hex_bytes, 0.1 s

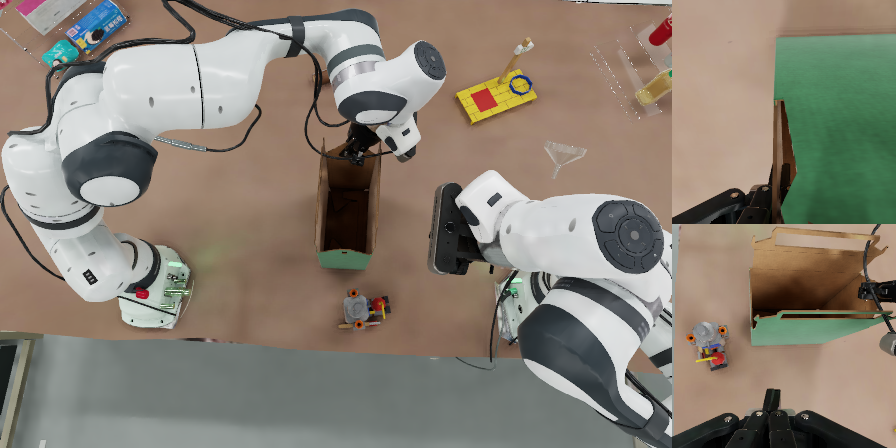R 189 682 166, -23 94 23, 10 -22 97, 0. L 30 852 408, -35 94 0, -7 -3 -100, 4. Camera 1114, 1 96 26, 100 -1 0

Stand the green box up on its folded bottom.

8EF7F2847800800800FFF81380482A7FF80180AFF3
